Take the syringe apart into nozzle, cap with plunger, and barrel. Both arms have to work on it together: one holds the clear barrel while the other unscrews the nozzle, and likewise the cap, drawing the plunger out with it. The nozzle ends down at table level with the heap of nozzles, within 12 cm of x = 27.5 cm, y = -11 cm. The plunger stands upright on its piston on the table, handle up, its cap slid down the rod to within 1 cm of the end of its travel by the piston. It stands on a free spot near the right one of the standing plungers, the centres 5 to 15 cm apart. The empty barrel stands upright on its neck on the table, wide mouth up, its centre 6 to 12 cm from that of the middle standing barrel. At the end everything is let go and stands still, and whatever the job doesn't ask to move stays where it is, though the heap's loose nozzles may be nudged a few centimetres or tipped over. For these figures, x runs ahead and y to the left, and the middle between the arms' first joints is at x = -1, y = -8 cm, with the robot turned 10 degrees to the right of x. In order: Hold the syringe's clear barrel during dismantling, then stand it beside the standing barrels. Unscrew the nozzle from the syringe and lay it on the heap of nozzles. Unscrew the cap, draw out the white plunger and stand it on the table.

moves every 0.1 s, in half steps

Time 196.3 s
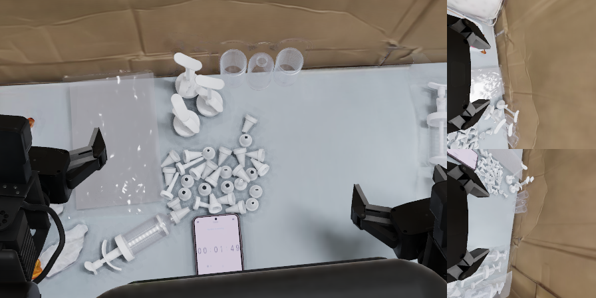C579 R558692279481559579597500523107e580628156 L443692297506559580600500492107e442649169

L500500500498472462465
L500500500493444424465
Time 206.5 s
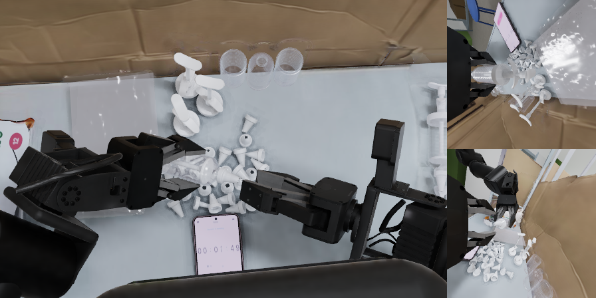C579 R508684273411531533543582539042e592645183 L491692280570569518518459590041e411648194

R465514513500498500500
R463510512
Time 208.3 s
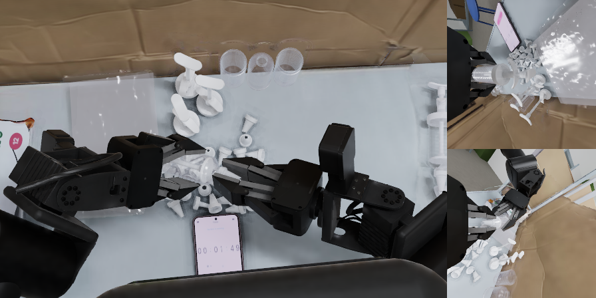C579 R499687277411531532543536583021e599646193 L491692281570569518518459589041e411648194

R500500496596464466490
R500500496596464466490
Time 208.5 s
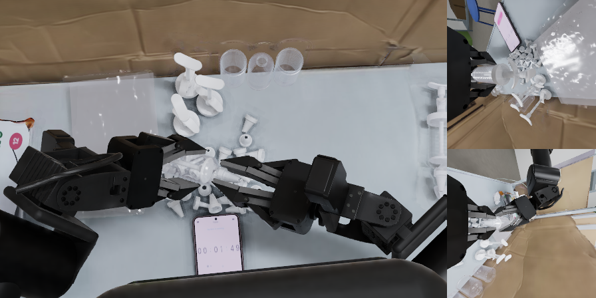C579 R499686277411531532533499594021e603644197 L491692280570569518518459589041e411648194

R500500498596466466490
R502500498596466466490
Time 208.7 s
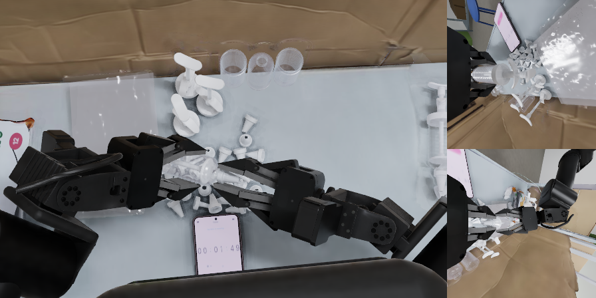C579 R499686276411531532519462590021e607643201 L491692280570569518518459589041e411648194

R506498496555478482490
R510496496512492497490
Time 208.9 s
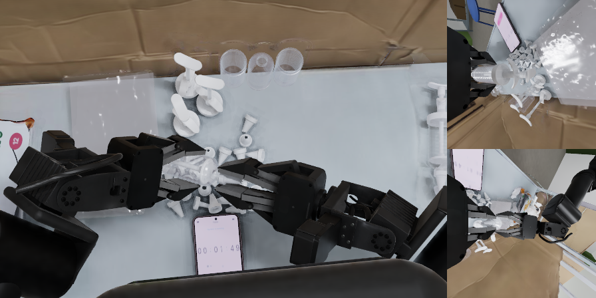C579 R500686276410531531512448585021e609642204 L491692280570569518518459590041e411648194

R512496497
R508496498
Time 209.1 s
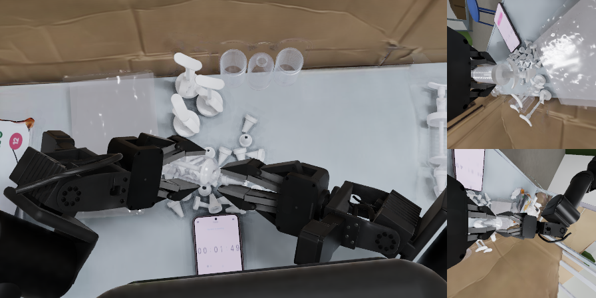C579 R500685276410531531511448585021e609641204 L491692280570569518518459590041e411648194

R504498500
hold
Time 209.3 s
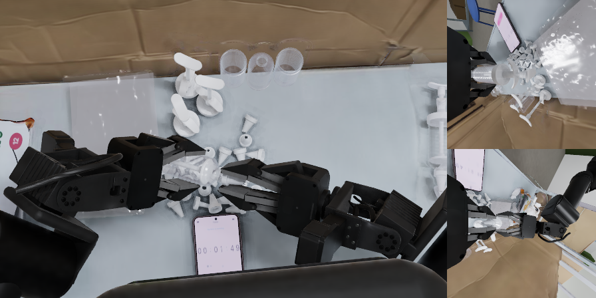C579 R501685276410531531511448585021e610641203 L491693280570569518518459590041e411647194

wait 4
R520508493494506492490 L498500502512506509490
R539514488489512483490 L498500502523512515490
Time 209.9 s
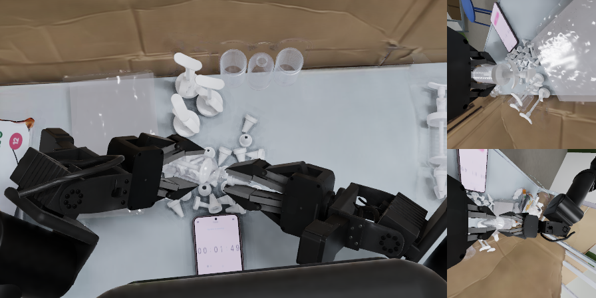C579 R504687275413536533512450586021e611639202 L490693281567571520522455587041e411647194

R535522486483514477490 L500498498527516517490
R523530487481514475490 L500500496527516517490
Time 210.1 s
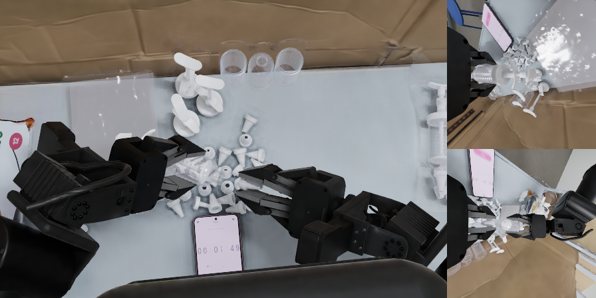C579 R507690274418546535512455588021e613637200 L490693281564573524529448580041e409646194

R515528489483514477490 L500500496527516517490
R512528491483514477490 L500500496527518519490
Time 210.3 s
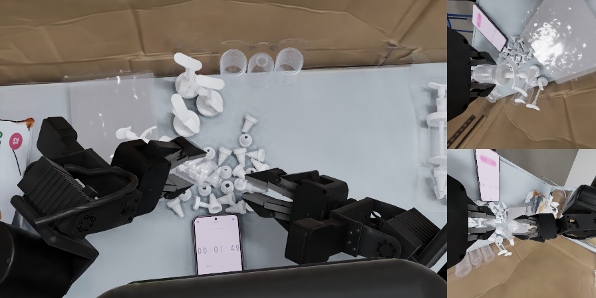C579 R510693274425556536513459590021e612638198 L490693281560575528538442573041e407645194

R510528490481514477490 L500500496525518519490
R508528490481514477490 L500498498525516517490
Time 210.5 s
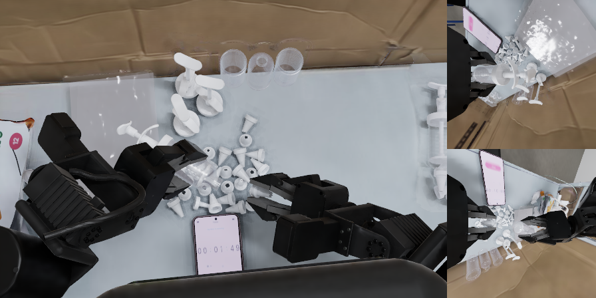C579 R512697273433565535514465592021e610639197 L489693281556576532546439564041e406644195

R508526492483514477490 L500498498527516517490
R508526494483516479490 L500500496527516517490
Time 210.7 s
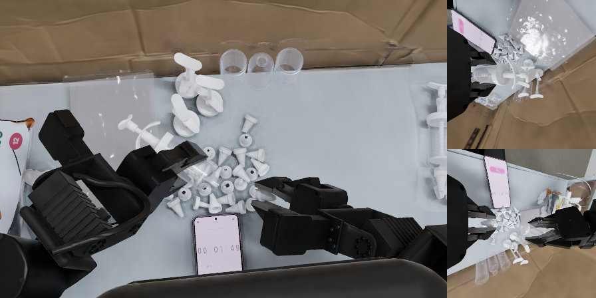C579 R514701272441573534517469594021e607641197 L489693282553576537553436555041e404643195

R506526496483516479490 L500500496525516517490
R506526496483514477490 L500500494525518517490
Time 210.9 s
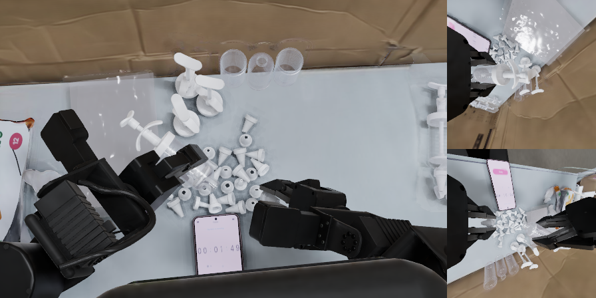C579 R516705271450581532520474595021e603644198 L489693282551575542560434545041e403642194

R504526496483514477490 L502500496525518517490
R504528498483514477490 L500500496525516519490e498496492
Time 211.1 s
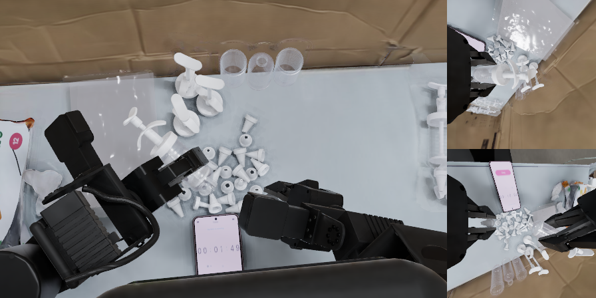C579 R518708270460587529523479595021e599648202 L489693282548575546568435535041e402641194

R506546498483514477490 L500500496525516519490e498498490
R504552500485512479490 L502500494523514515490
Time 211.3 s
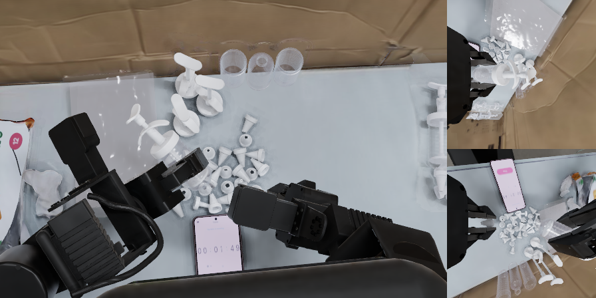C579 R519713269469592525527483595021e595651205 L489693282545573551574437525041e402641193

R502536500491506488490 L502500496514510509490
R496528504e474510491 L502502494508506506490
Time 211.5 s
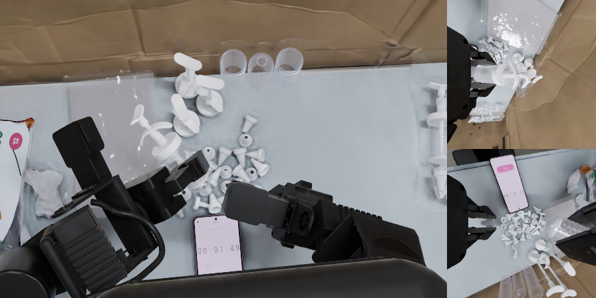C579 R519716270472593524527484595021e592652207 L489694281545572553576438520041e402641193

R498534502500502498490e479506477 L500500498510506506490
R500536494 L502498496508506504490
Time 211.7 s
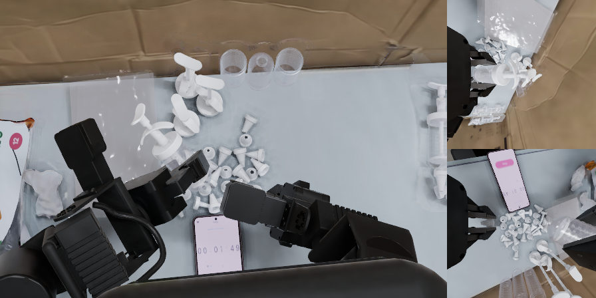C579 R519720270473593524528484595021e590653205 L489693282544571554578439516041e401640193

R500528498 L500500496506504504490
R500522500 L502500498506504504490
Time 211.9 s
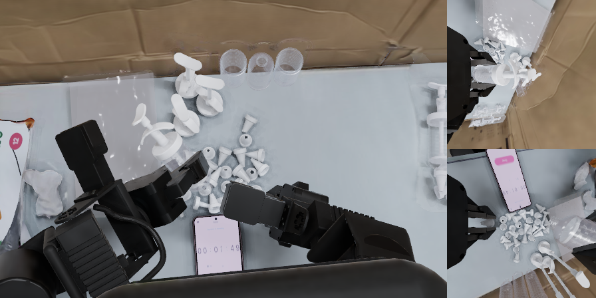C579 R519722270473593524528484595021e589653204 L489693282544571555579440514041e401640193

R500518498
R498514498 L500498498504502502490
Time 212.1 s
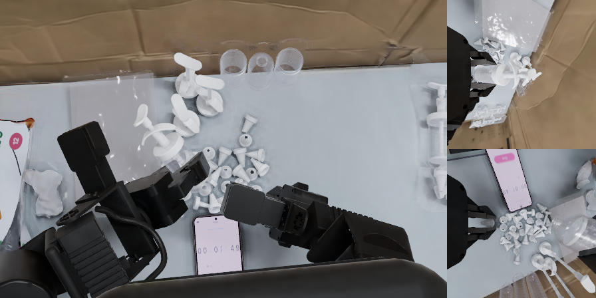C579 R519724270473593524528484595021e589653204 L489694281544570556580441512041e401640193

R498514498498500500490
R498514500 L502498498502502502490
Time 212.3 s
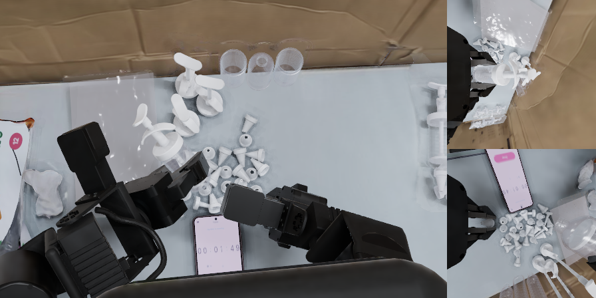C579 R519725269473594523528485595021e589653204 L489693281543570557580441512041e401640193

R500514502 L502500498504504502490
R498508502
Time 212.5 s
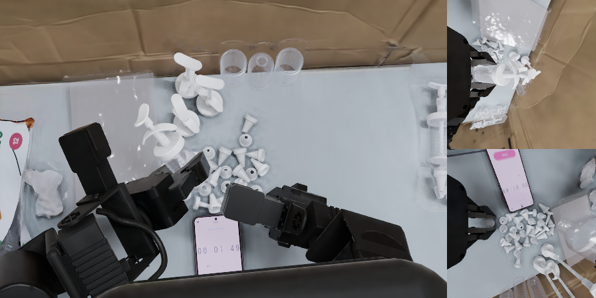C579 R519727269473594523528485595021e589653204 L489693281544570557581441510041e401640193

R498504500
hold
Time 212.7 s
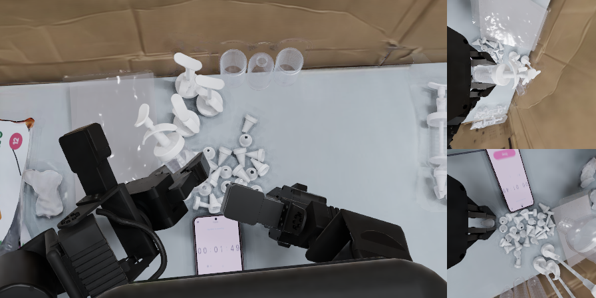C579 R519727269474594523528485595021e588653204 L489693281544570557581442510041e401640193

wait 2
R498500500500500500514
R498500500500500500514
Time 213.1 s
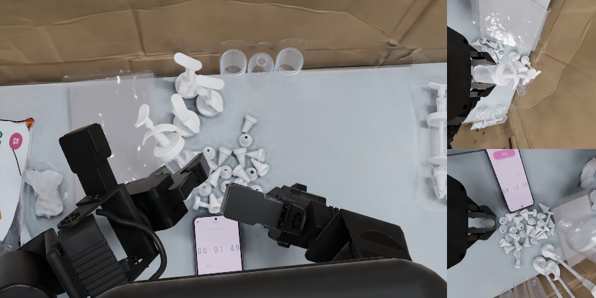C579 R519727269473594523528485595026e588653204 L489693281544570557581442509041e401640193

R500500500500500500512
hold
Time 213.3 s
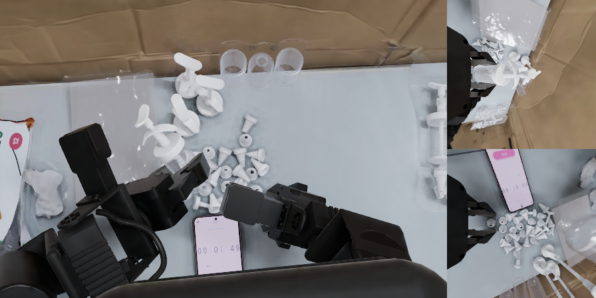C579 R519727269473594523528485595033e588653204 L489694281544570557581442509041e401640193

hold
hold
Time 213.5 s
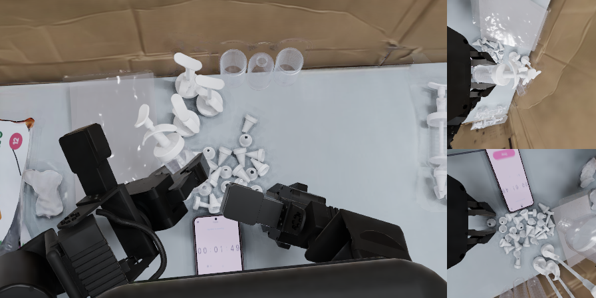C579 R519727269473594523528485595033e588653204 L489694281544570557581442509041e401640193

hold
R504472496 L506500502508504506490
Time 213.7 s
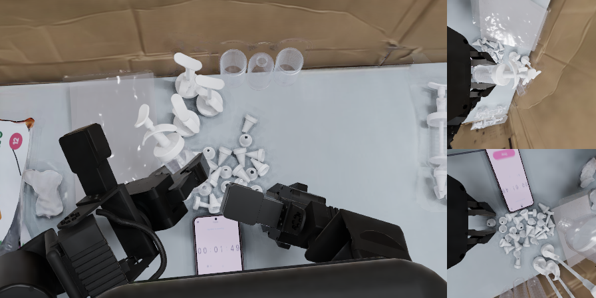C579 R519726269474594523528485595033e589653204 L489694281543569558582443508041e401640193

R508442492 L512504505518508511490
R506430494 L516506503518510511490
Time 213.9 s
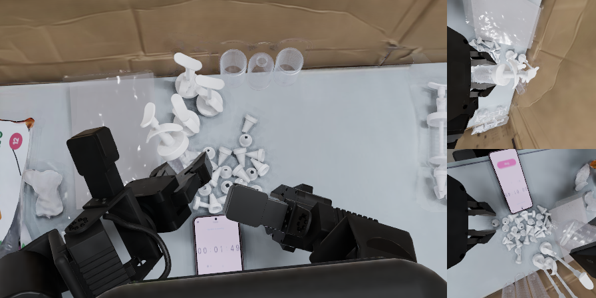C579 R521720268474594522529485595033e591652204 L490694282542567561584446501041e402640193

R498428504502504510530 L516508503516510511490
R492426510503506516530 L516506505519512513490
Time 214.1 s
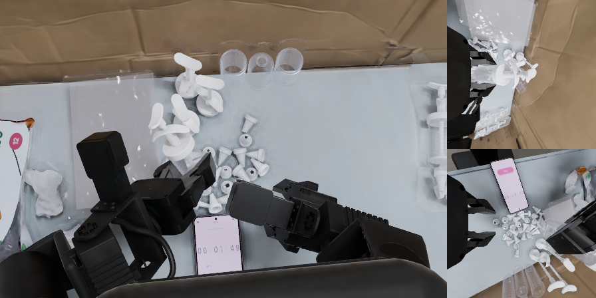C579 R520712269470593524531486594051e592652204 L491694283542565564587450494041e402641193

R494434510503506516520 L516506505517510513490
R487438515503508522505e492496462 L518510503519512513490
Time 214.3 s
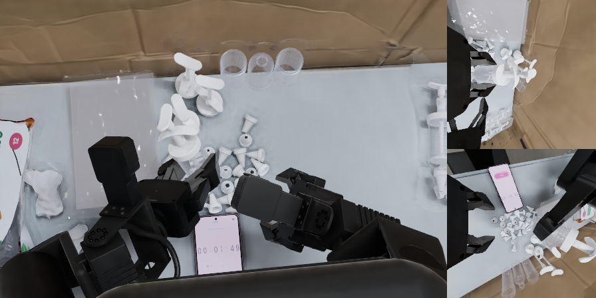C579 R519706270465590525533487593063e593651202 L493695283541562567589456487041e403642194

R481436521503512528500e480498449 L520508507523514515490
R487458513501512520500 L514508503514508511490
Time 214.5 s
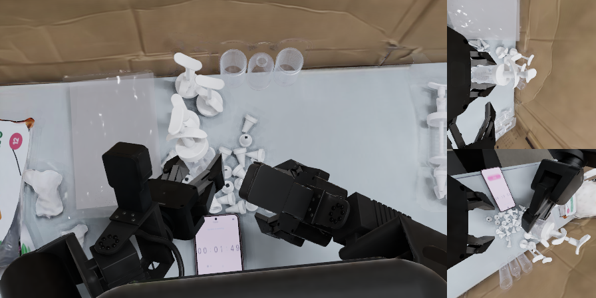C579 R517700272458586528538489592063e591651198 L494695284541559570590462480041e404643194

R487458515501510520500 L516506505516510511490
R479444521503512528500 L520508507525514515490
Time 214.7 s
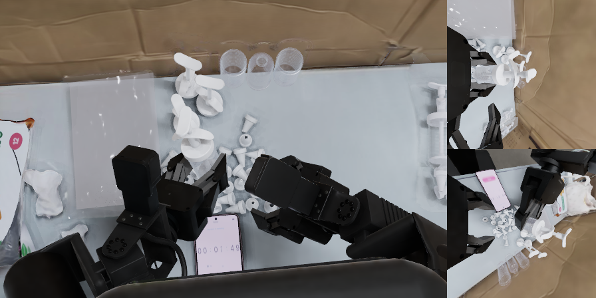C579 R515695274452582529542492591063e589651195 L496696284541556572591468473041e405643195

R487458517503510520500 L514508503516508509490
R489462516503510518500 L514508501514508509490
